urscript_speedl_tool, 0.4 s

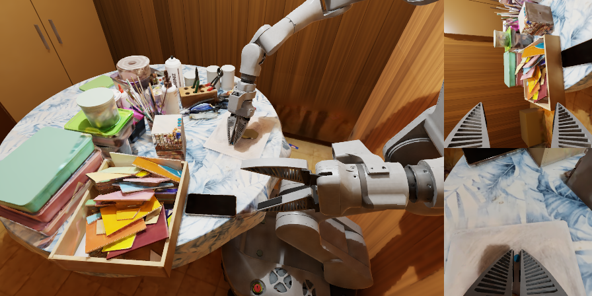R 44 647 692, -20 91 -37, -88 0 48, 10. L 65 378 271, -92 33 20, 32 94 -9, 119. Camera 668, 0 70 71, 100 0 0

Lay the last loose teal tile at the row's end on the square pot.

speedl(in_tool([0.011, -0.001, -0.026, 0.00, 0.00, -0.01]), a=5) # right
rq_move(244) # right
speedl(in_tool([0.000, 0.000, 0.000, 0.00, 0.00, 0.00]), a=5) # left
rq_move(3) # left
